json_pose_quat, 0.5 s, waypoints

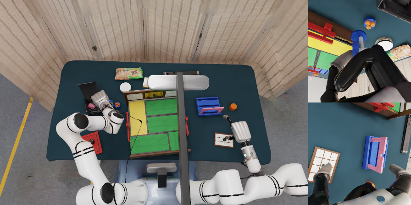R 314 -376 182, 47 27 -84, 84 15 52, 103, tips 13 67 146, 6 162 148, -8 77 94, -25 82 77, -43 75 77. L 487 282 169, 26 -46 -85, 82 57 -6, 25, tips 18 95 116, 44 118 141, 34 76 79, 51 74 70, 61 80 51. Camera 15 45 1238, 40 -2 -92, -3 -100 1
{"right": {"position": [0.314, -0.376, 0.182], "rotation": [0.108, 0.596, 0.751, 0.262], "gripper": 0.103, "thumb": [0.013, 0.067, 0.146], "index": [0.006, 0.162, 0.148], "middle": [-0.008, 0.077, 0.094], "ring": [-0.025, 0.082, 0.077], "little": [-0.043, 0.075, 0.077]}, "left": {"position": [0.487, 0.282, 0.169], "rotation": [0.230, 0.438, 0.856, -0.153], "gripper": 0.025, "thumb": [0.018, 0.095, 0.116], "index": [0.044, 0.118, 0.141], "middle": [0.034, 0.076, 0.079], "ring": [0.051, 0.074, 0.070], "little": [0.061, 0.080, 0.051]}}

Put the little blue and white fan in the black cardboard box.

{"left": {"position": [0.524, 0.385, 0.155], "rotation": [0.260, 0.271, 0.919, -0.122], "gripper": 0.000}}
